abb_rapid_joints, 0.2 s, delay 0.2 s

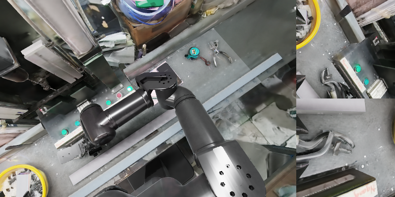R joints -58 -15 85 -110 -78 64 -20, 282 143 22, 7 49 -87, 99 -14 0, 48. L joints 73 58 92 -149 85 74 -17, 265 355 212, 45 -29 -84, -55 -83 0, 83. Camera 199 -150 759, 16 -11 -98, -55 -83 0
T_ROB_R: MoveAbsJ [-58.4,-15.3,85.1,-109.9,-77.5,64.2,-20.3], vmax, fine, tool0;
T_ROB_R: g_MoveTo 48.2;
T_ROB_L: MoveAbsJ [73.5,58.1,92.2,-149.0,84.6,73.7,-16.8], vmax, fine, tool0;
T_ROB_L: g_MoveTo 82.8;

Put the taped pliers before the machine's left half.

T_ROB_R: MoveAbsJ [-58.3,-15.3,85.3,-109.8,-77.2,64.0,-20.2], vmax, fine, tool0;
T_ROB_R: g_MoveTo 66.0;
T_ROB_L: g_MoveTo 83.1;
